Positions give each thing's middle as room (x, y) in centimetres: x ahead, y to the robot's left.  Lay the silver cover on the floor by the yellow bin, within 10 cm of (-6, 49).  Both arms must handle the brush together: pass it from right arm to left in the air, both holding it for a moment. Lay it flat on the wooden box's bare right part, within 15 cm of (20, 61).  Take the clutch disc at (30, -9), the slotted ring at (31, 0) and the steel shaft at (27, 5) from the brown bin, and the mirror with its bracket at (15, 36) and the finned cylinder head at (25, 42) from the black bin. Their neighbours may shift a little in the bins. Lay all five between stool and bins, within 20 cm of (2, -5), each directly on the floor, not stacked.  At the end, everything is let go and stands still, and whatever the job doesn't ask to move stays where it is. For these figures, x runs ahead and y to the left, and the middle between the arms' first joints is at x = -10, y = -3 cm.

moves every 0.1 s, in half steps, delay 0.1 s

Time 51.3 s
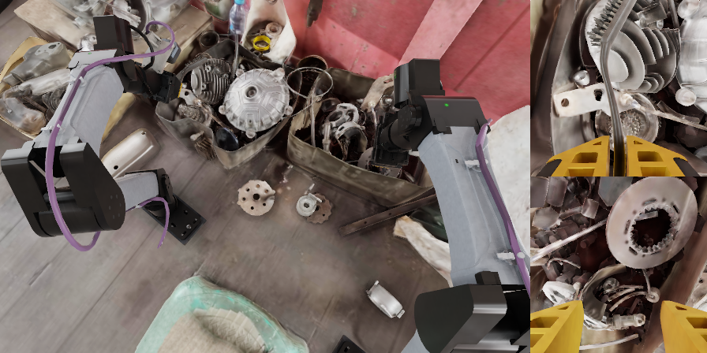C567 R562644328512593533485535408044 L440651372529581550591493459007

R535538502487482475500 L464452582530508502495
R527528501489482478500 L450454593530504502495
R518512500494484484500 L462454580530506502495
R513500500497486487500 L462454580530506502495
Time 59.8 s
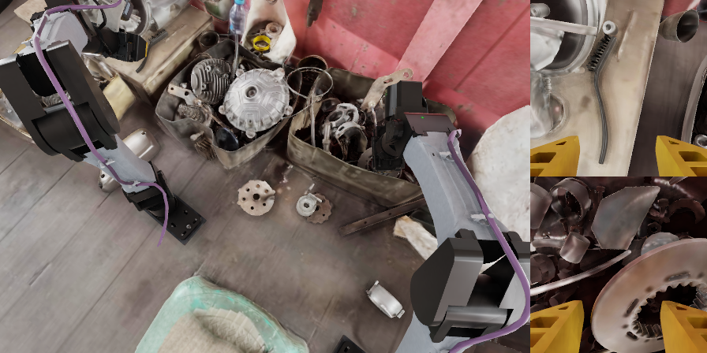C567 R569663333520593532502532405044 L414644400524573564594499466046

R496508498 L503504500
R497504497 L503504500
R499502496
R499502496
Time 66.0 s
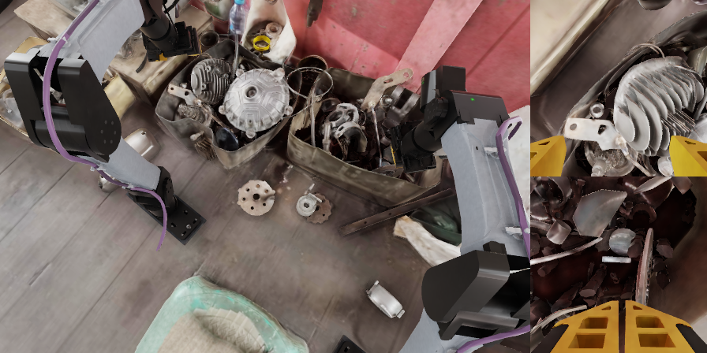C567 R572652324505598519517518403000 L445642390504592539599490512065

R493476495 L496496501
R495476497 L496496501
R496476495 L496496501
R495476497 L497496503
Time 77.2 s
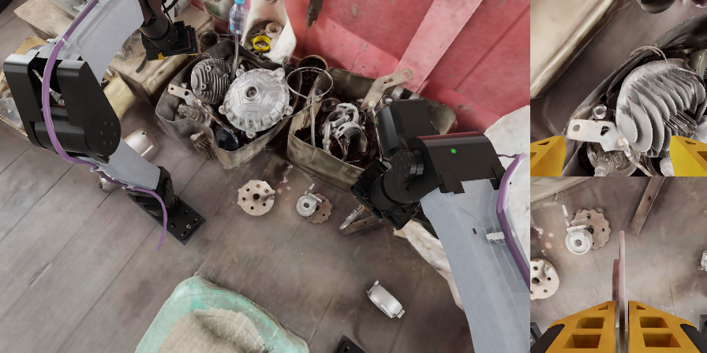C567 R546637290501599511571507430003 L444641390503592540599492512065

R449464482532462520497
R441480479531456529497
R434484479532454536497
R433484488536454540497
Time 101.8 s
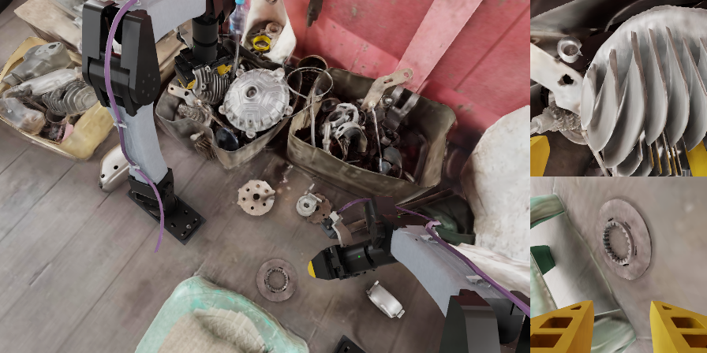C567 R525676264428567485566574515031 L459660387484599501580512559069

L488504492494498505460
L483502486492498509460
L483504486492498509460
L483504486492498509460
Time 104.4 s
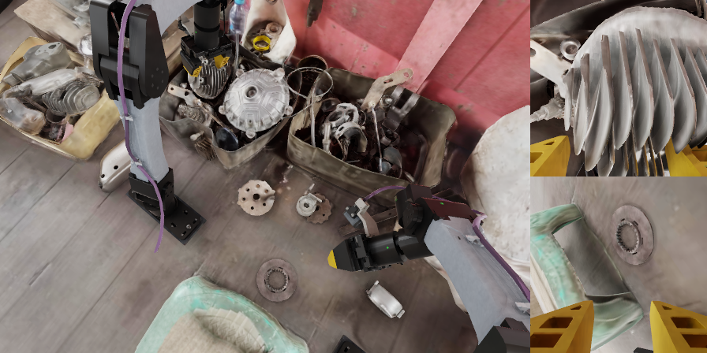C567 R536659267429570493569572512033 L459650389482598496579516559059

R565428457507518468507 L464410408506530501490
R561442461506518467500 L461416395507538499490
R550456467504518471500 L465424410510538500490
R550464467503520469500 L470434416512540498490
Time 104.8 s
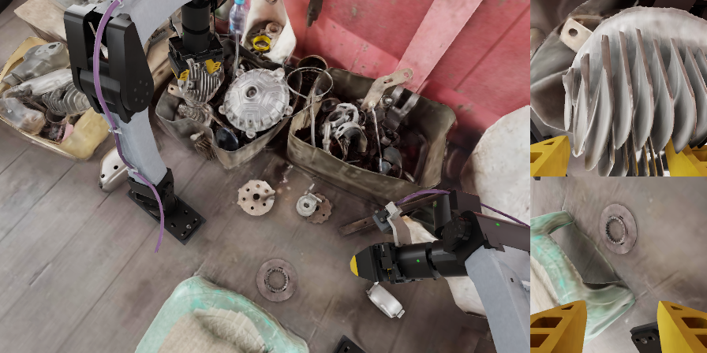C567 R544651264437578503577563509040 L454646376481598495585519548059

R553466470505522468500 L474446421513544497490
R548468471504520471500 L479452427513542497490
R553466467506524469506 L491452430516546494490
R559464465508526465506 L503456428519552495490
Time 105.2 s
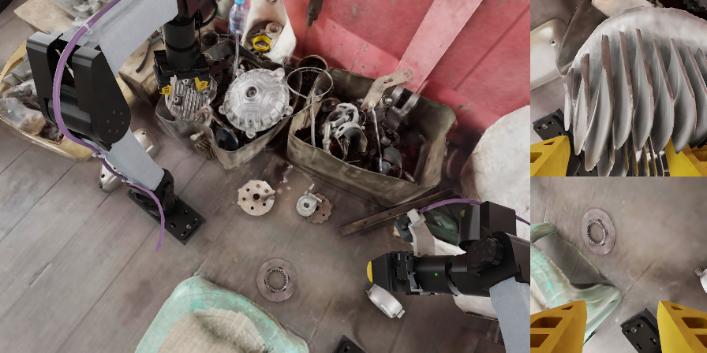C567 R552647261449585513586551502043 L448643362481598496593520531059

R548470471506522472500 L507460445516542494490
R551468468506522469500 L521464447518546493490
R556468467506526467500 L528468446516550492490
R567462465511530460506 L541476433515558493490
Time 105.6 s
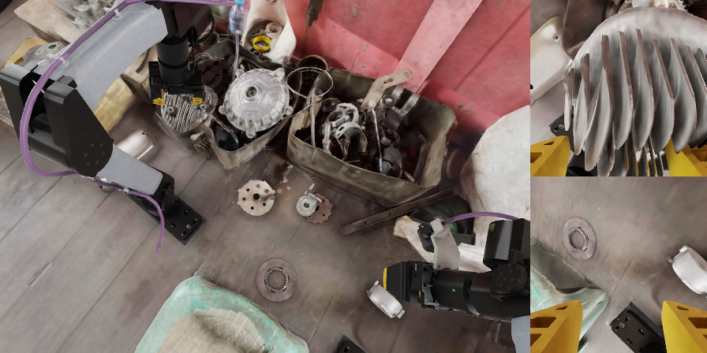C567 R558644258461589521591541494045 L449642352480598500597519514059

R572454464513532456506 L551474433515560490490
R575454465513534456506 L557474437515558490490
R577454465512534454500 L560480438512556490490
R579452467513534453505 L560482438510554490490
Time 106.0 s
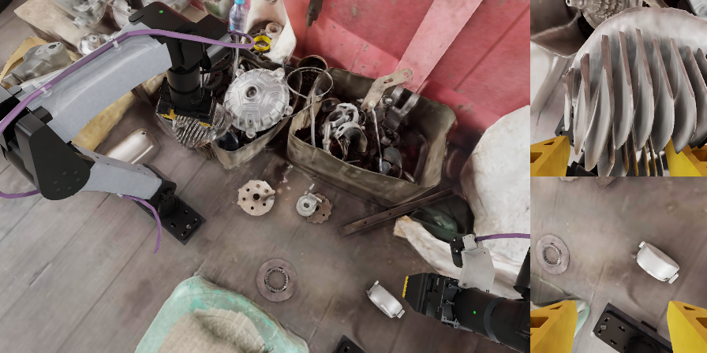C567 R569640253483593532595524478053 L458643340483598508596519479059

R580448468515534452500 L560482438510552490490
R574450473514532455500 L561482439510550487490
R569452480514528457500 L561484439509548485490
R558456489514522463500 L559486439509546482490
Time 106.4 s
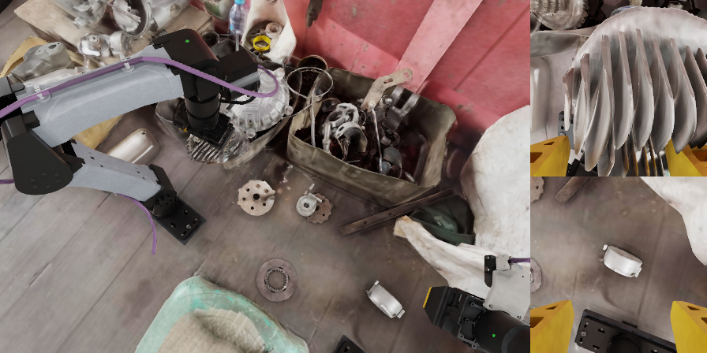C567 R577636247502593536593511465056 L466645330484598511585520450059

R553458495515518467500 L561488439508546481490
R547460500514514470500 L560492438506548479490
R541462503514510473500 L559494439505548478490
R533464506512506474500 L552500437503548479490
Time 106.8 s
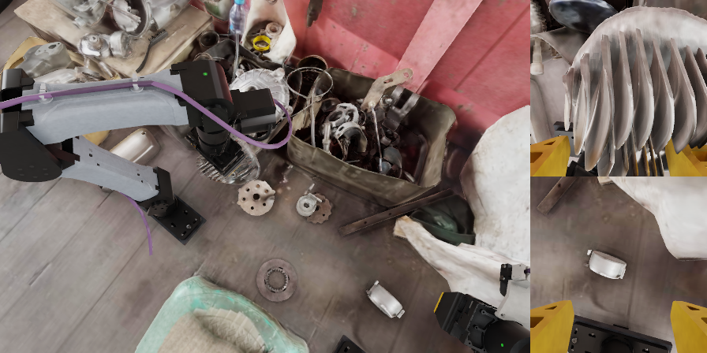C567 R580635245510593537591507460056 L473648319487598516568520429059

R529466507512506477500 L550502435503548479490
R528466508511504478500 L545506432501550479490
R528466508511504478500 L541508430501552479490
R528466508511504478500 L534512428498552478490
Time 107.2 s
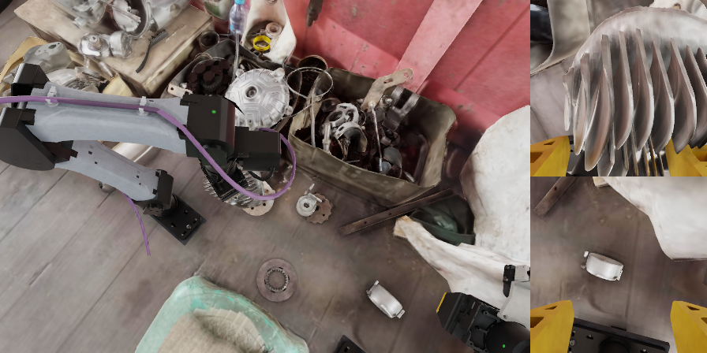C567 R581635245511592537591506459056 L476652310491598518550520416059

R526466510512504480500 L530514426496554480490
R526466510512504480500 L526516422495554478490
R526466510512504480500 L524516418494556477490
R526466510512504480500 L522520417491556479490
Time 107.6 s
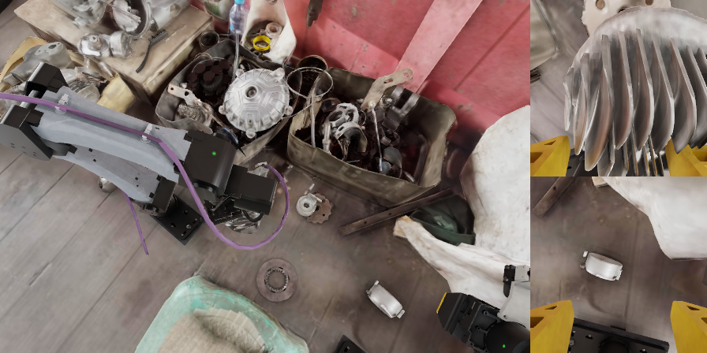C567 R581635245511592536591506459056 L475660298496598520521521404059

R526466510512504480500 L523520414489554480490
R526466510512504480500 L525526420486548493490
R522470508510504481500 L525534423484542506490
R517480504507502486500 L523538440481528521490
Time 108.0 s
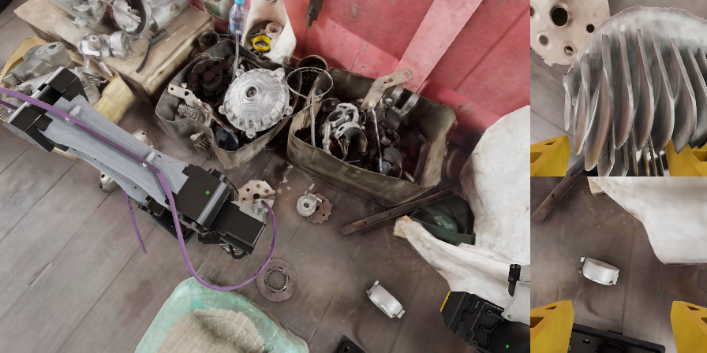C567 R583632246517590540591502458056 L474667290497598521497521402059

R510490502502502493500 L516536450477518529490
R506496501 L514528457475512533490
R504496502 L516520463477508532490
R504498502 L518502465480506519490
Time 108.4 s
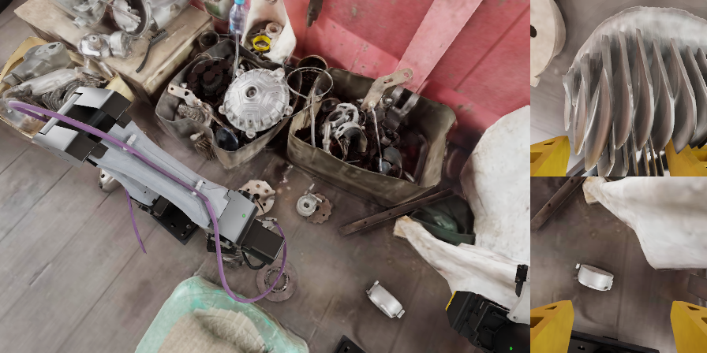C567 R583631246519590540591500458056 L474676288479596519488517402059

R504498502 L516496466480506514490
R503498503 L513492466479504509490
R503498503 L513494469482502510490
R503498503 L512498470483502511490
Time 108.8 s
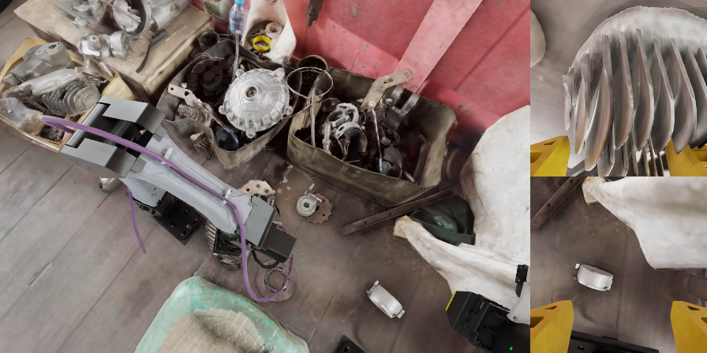C567 R584631246519590540591500458056 L475680287468593516485512402059

R504498502 L509500470485502510490
R504498502 L507500471487502506490
R504498502 L504500471487500503490
L505500478488500502514
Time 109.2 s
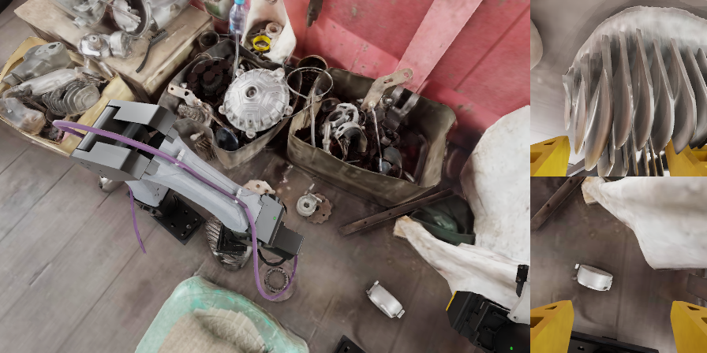C567 R584631246519589540591500457056 L475680288465592515484510402059

L507500484488500502514
L506500482488500502513
L509498482489500499500
L509498485490500498500
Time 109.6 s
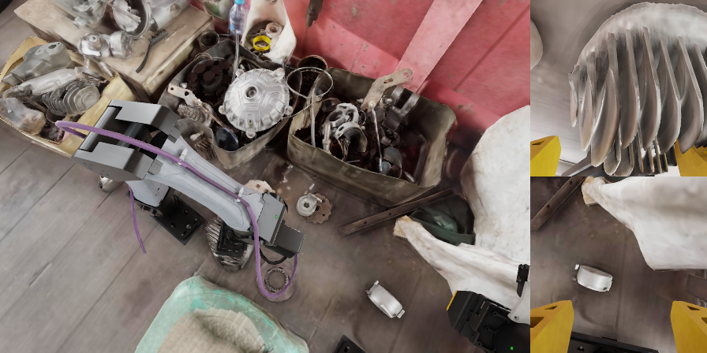C567 R584631246520589541591499457057 L475680288463592515484509402072

L509498485490500498500
L507498484490500498500
L508498481490500498500
L508498481490500498500
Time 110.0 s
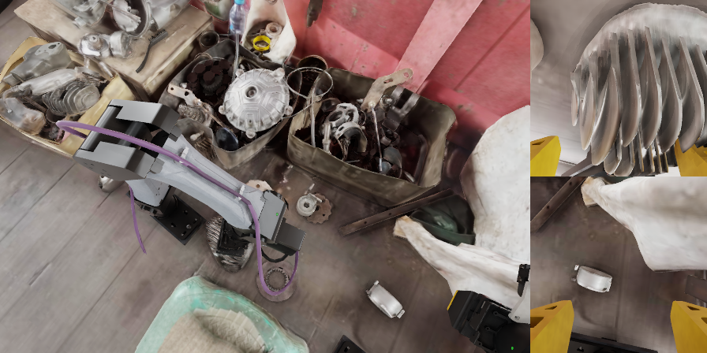C567 R584631246520589541590499457057 L475680288463592514485509402072

L508498481490502498500
L506498482492502496500
L506498482492502496500
L506498482492500496500
L506498479490500498500
L506498479490500498500
L505498481492500496500
L506498482492500496500
L506498482492500496500
L506498482492500496500
L506498482492500496500
L507490486490500498500
L506480495490500498500
L513454494490500498500
L516426492490500498500
L518384490487500497500
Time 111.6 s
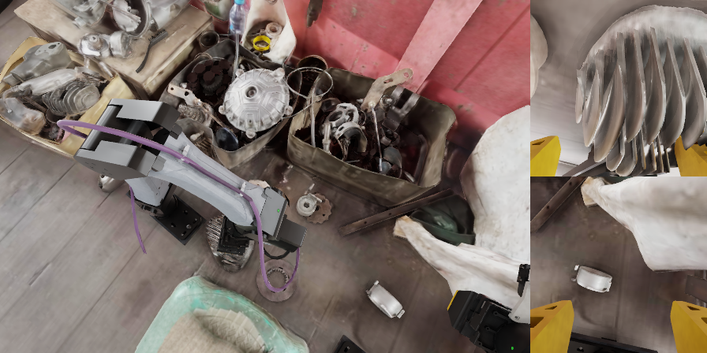C567 R584631246520589541590499457057 L477678289463592513485507401072

L515350496486498496500
L528350518481492490500
L542364538479488484500
L548398549479488481492
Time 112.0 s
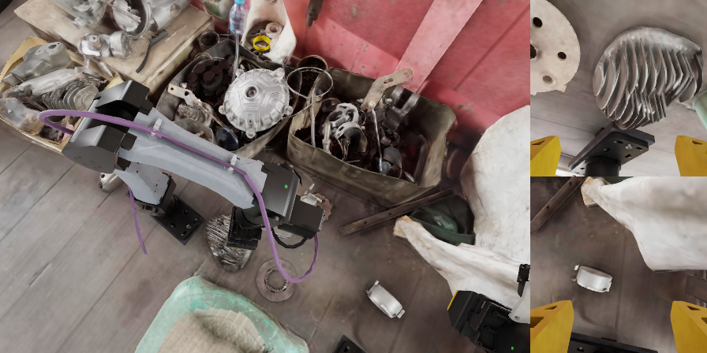C567 R584631246520589541590499457057 L487661291472596504491502400072

L548420543482494478492
L549432535484498474495
L557436531486500470494
L565436532489498468494
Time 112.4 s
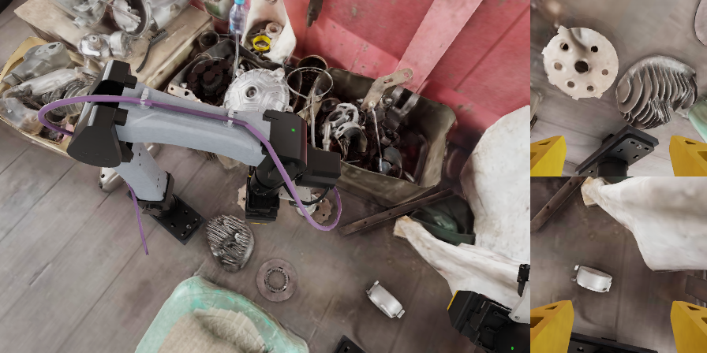C567 R584631246520589541590499457057 L496653300483598497498497400062

L573438533491498464500
L556450518492500471500
L563456520493500469495
L573456526495500468495
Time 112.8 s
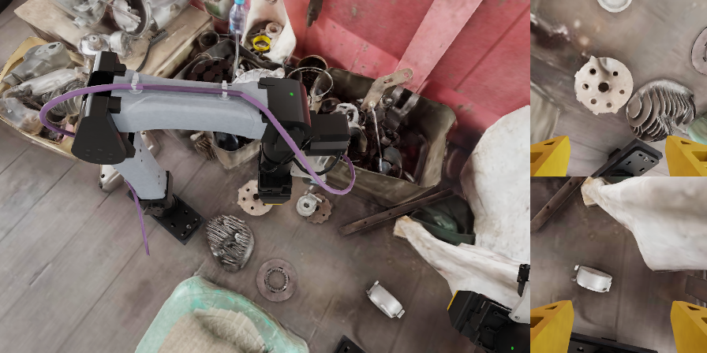C567 R584631246520589541590499457057 L503648306493600495501496400057

L592448536495496463500
L577454525496498467500
L575456529496500467500
L576456533497502468500
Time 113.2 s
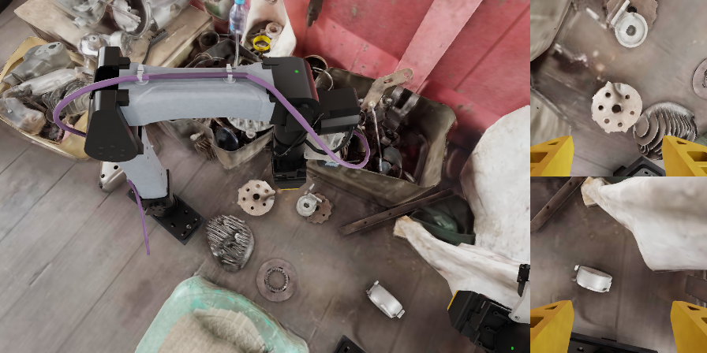C567 R584631246520589541590499457057 L511645312503600495505495400054

L588450547498500466500
L575456532497502468500
L572456534499502470493
L574456540500504472493
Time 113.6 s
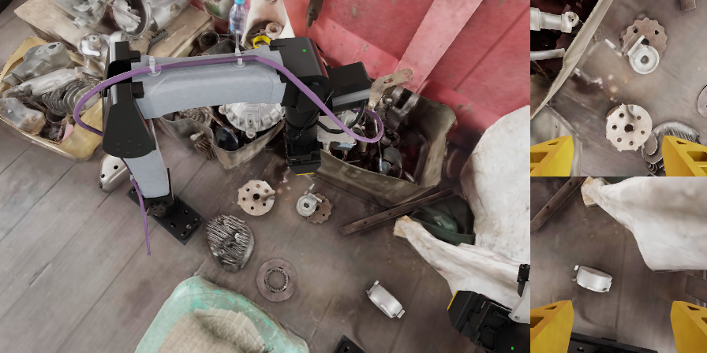C567 R584631246520589541590499457057 L518642319511599496507495400053

L586450554502502470500
L570458541501504473500
L569458539503506475500
L570456544504506476500
